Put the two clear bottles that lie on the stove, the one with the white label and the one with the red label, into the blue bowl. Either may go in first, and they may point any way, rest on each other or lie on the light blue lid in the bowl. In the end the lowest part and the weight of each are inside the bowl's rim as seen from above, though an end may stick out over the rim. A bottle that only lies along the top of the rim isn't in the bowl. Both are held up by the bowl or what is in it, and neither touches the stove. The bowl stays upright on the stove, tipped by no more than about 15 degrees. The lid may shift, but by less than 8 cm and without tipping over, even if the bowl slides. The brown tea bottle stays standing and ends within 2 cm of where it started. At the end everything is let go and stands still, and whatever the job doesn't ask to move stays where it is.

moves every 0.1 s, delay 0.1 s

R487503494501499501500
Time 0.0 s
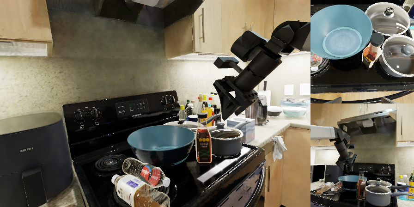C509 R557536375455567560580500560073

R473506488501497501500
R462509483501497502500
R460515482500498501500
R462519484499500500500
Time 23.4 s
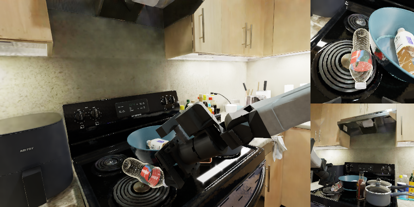C509 R505573358437550559559482579074

R492514509499500499478
R488519513500500499489
R485524515499500499509
R486523515
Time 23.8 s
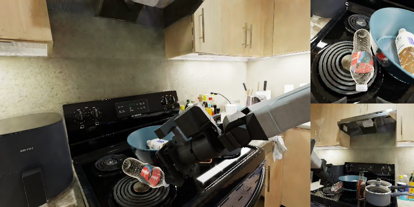C509 R503575358436550559559482579053

R488518515
R490512515
R489509514
R489509513
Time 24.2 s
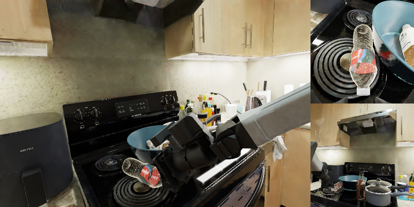C509 R501580360438551559560482578051

R489509513
R489509513
R489507513
R490504511
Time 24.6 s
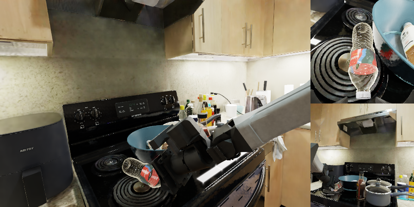C509 R500583362438551560560482578051

R491501510
R491499509
R492499509
R492500509
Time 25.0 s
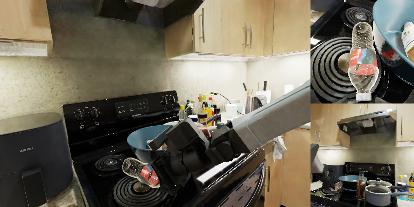C509 R500584363438551560560482578051

R494501508
R497502504
R498501501
R499500499
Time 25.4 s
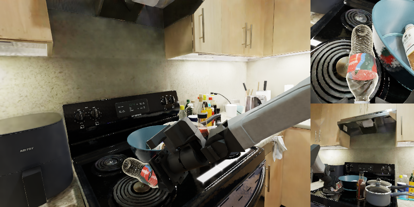C509 R498584365437551559559483579051

hold
hold
hold
hold
R501501500500501500460
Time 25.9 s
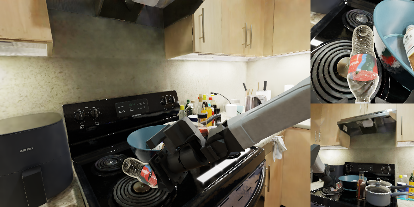C509 R498584365437551558559483579051

R501501500500501500460
R501501500500501500462
R500501499500500500480
R501501499500500500482
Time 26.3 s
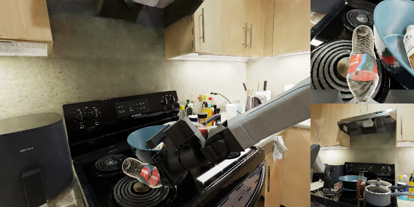C509 R498584365437551558559483579019

R500501499500500500482
R501501499500501500482
R495494489
R489487478
R485480469
R482477462
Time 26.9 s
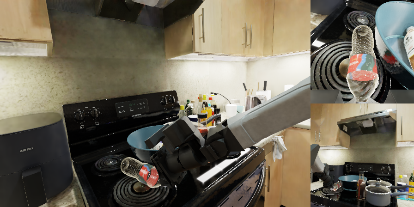C509 R496581362436550558558482579019

R487481465498503498490
R492478467498504497490
R494473467497505496490
R498461473497506496490
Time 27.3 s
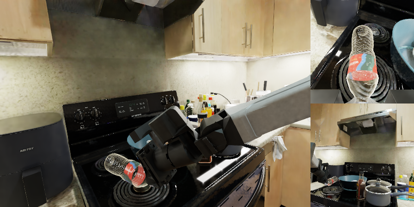C509 R487571351433547557557484581019

R502451478497505496490
R510445490497506496490
R516446498497506495490
R524457512495506494490
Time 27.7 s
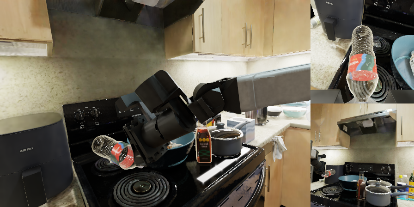C509 R482550345431544557559488580018

R531468523493505492490
R535493533491505491490
R536511540490504491490
R533525537489502492490
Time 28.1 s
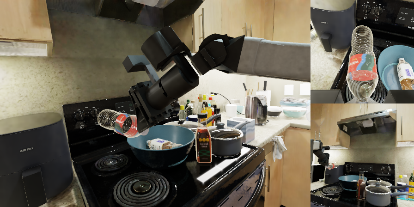C509 R487534353433544560563492577018

R529525532489500494490
R526523529489498495490
R525518528490498497490
R524515529491498498490
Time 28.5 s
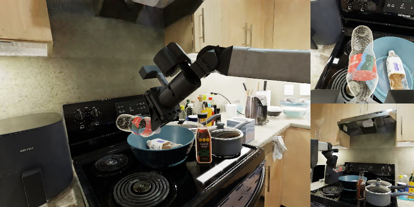C509 R495539368437551559567497574018

R522516526491497498490
R519516522492497497490
R515517517492497497490
R509516508494496497490
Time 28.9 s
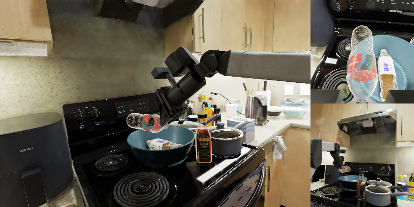C509 R501540379438553557569503572018

R508513505494496497490
R508508504495497498490
R509507506496498498490
R509507507496499498490
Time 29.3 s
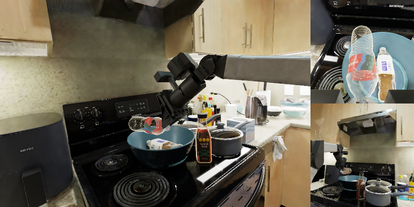C509 R503543383437555554568506573018

R509506506497498498490
R508505505497498498490
R508504505497498498490
R508504505497499498490
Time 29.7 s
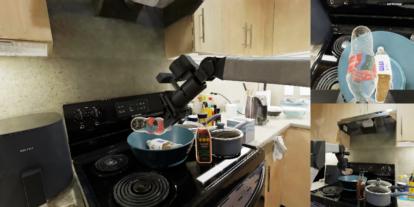C509 R504544386437556554568507573018

R507504502497499498490
R506504499497499497490
R505504497497498497490
R505504497498498497490
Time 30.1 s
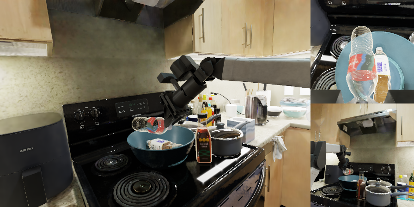C509 R505544388437556553568508573018

R505505496498499497490
R506505496498499497490
R505504497498499498490
R504503498
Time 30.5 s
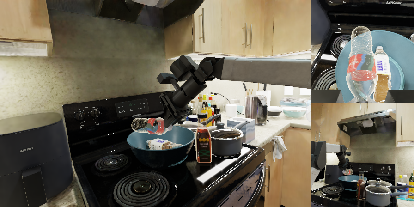C509 R505545387437557552568508573018

R503501499
hold
hold
hold
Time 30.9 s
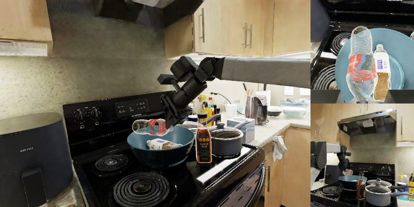C509 R506545387437559551567508574017

hold
R500511501496502500490
R499523501492503499490
R498534502488504499490
R497541502486505499490
R496544501485505498490
R496537500487505499490
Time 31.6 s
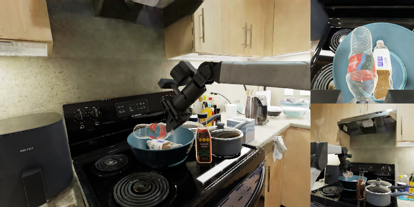C509 R506551388439562548569512572017

R495529499489504500490
R496524498491504500490
R497522499492504500490
R497523499492504500490
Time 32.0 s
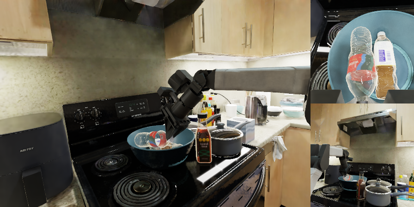C509 R506557388440566545570517569017

R497523500492504500490
R497523501492504500490
R497523501493504499490
R497520500494503499490
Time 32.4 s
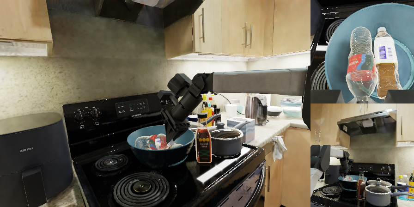C509 R506560388441568543571520567017

R497516500495503500490
R498514499495503500490
R498513500496503500490
R498512500496503500490
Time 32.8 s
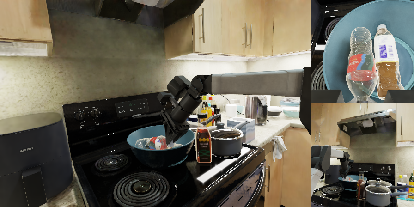C509 R505562388441569542572521566017

R498512500496502500490
R498511501497502500490
R499507501
R499503501
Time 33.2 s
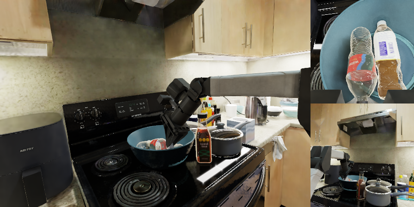C509 R506565388442571540573523564017

R498499502
R498498502
R499498502
R499498502
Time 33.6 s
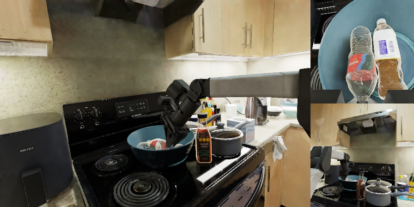C509 R505565388442571540574524564017

R499498502
R499498501
R499499501
hold
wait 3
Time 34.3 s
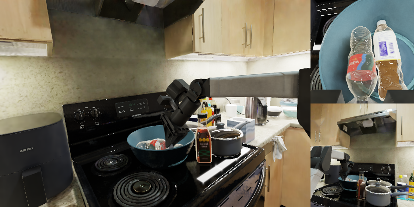C509 R505565388442570541573524564017

hold
R500500500500500499532
R500500500500500499532
R501500500500500499529
R501499500500500499508
R501498500
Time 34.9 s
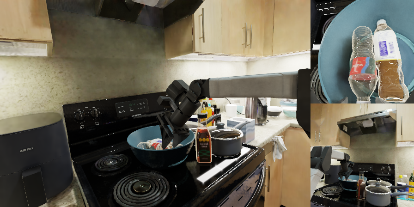C509 R505566388442571541573524564050

R501498500
R501497500
R501497499
R501497499
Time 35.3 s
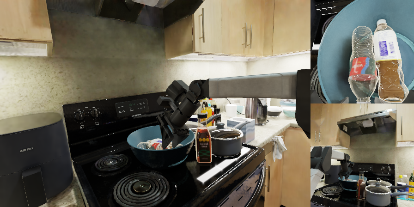C509 R505566388442571541573524564047

R501484498502500502500
R501470498503500504500
R505452495505500507500
R510438492506500508500
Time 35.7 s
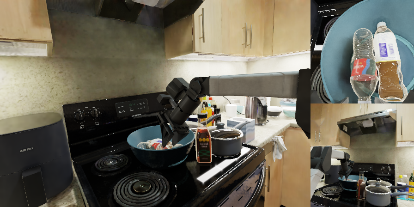C509 R505562388441569541573524564047

R520441485504500506500
R528442479503500505500
R525454481503500504500
R518466485502499503500
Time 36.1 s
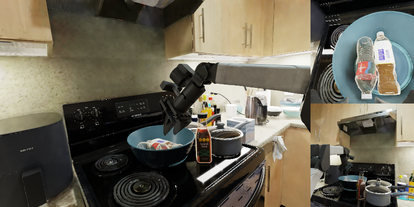C509 R508550387439566544573524564047

R510478490502499503500
R507486493
R506488493
R506488493
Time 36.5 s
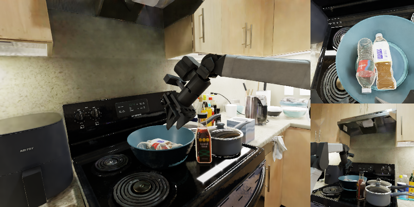C509 R510546385438565545573524564047

R506488494
R505491495
R502497497
R500504499
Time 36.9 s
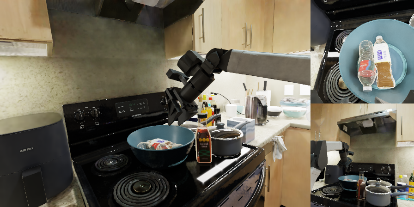C509 R511542384437562546572525565047

R499507500
R499506501
R499503501
R499502501
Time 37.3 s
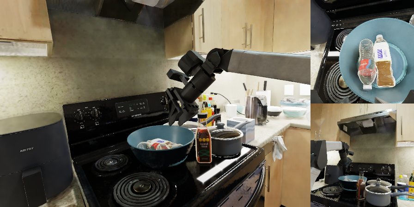C509 R512542383437563545572525565047

R499502501
R499502501
R499502501
R499502501
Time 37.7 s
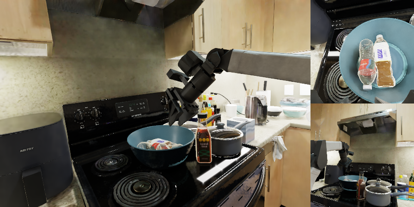C509 R512542383437563545571525565047

R499502501
R499502501
R499502501
R499502501
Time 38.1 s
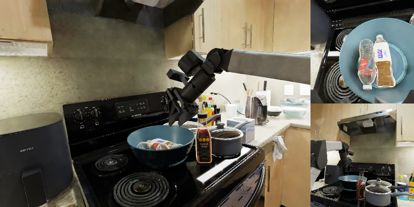C509 R512542383437563545571525565047

R499502501
R499502501
R499502501
R499502501
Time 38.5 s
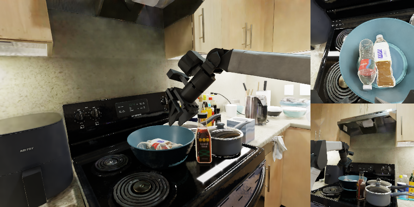C509 R512542383437563545571525565047

R499502501
R499502501
R499502501
done
